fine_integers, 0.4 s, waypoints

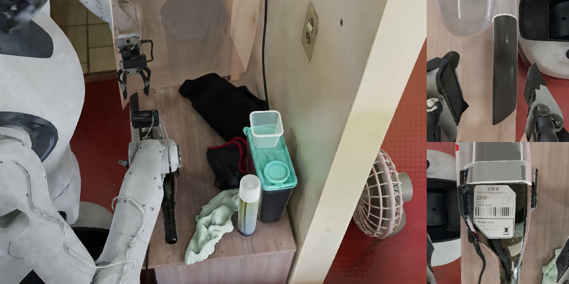R 260 44 157, 0 60 -80, 100 -1 0, 120. L 217 340 97, 2 -76 -65, -100 -2 -1, 55. Camera 286 -775 1257, 10 61 -79, 99 -15 0
25977,4374,15724,-18632,-18471,-6136,11967,21721,33964,9709,17309,-17011,8027,5545

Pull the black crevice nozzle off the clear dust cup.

24653,12080,17865,-18422,-18409,-6297,12060,20348,37879,10221,15943,-15586,9314,5483
